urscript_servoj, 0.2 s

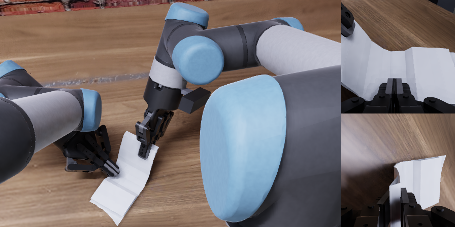R joints -177 -60 95 -98 -67 127, 505 5 68, -44 36 -82, -63 53 57, 7. L joints -193 -51 99 -103 -138 133, 494 85 24, -54 -64 -54, -77 64 0, 1. Camera 9 32 888, 57 -9 -81, -16 -99 0
servoj([-3.0929, -1.0464, 1.6661, -1.7162, -1.1760, 2.2161]) # right
rq_move(234) # right
servoj([-3.3676, -0.8881, 1.7252, -1.7960, -2.4136, 2.3236]) # left
rq_move(252) # left

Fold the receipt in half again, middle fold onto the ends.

servoj([-3.1139, -1.0002, 1.6144, -1.5998, -1.1208, 2.1528]) # right
rq_move(189) # right
servoj([-3.3683, -0.8792, 1.7230, -1.8037, -2.4147, 2.3231]) # left
rq_move(255) # left
